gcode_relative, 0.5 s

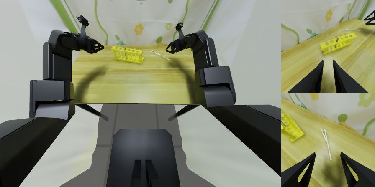R 768 -191 102, 62 42 -66, 56 -83 0, 69. L 694 262 155, 67 -52 -53, -61 -79 0, 26. Base. Camera 217 26 426, 49 -1 -87, 0 -100 1

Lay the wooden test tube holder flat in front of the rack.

T1 G91 G1 X-0.1 Y0.0 Z0.4 A0.0 B0.0 C0.0 S70.1
T2 G91 G1 X0.0 Y0.0 Z0.0 A0.0 B0.0 C0.0 S26.8
M100 (base) 9.3 0.4 0.0
